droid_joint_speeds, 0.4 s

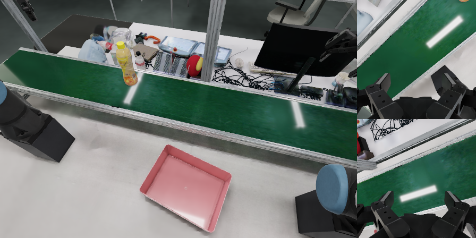R joints -177 -119 126 -112 -85 26, 332 -452 494, 24 11 -96, -35 -92 -19, 85. L joints -203 -117 117 -89 -91 17, 323 631 518, -2 0 -100, -66 -75 1, 85. Camera -215 -97 844, 55 15 -82, 26 -97 0

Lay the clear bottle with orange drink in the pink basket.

[0.68, 0.36, 0.14, -0.92, -0.06, 0.16, 0.00, 0.00, 0.00, 0.00, 0.00, 0.00, 0.00, 0.00]
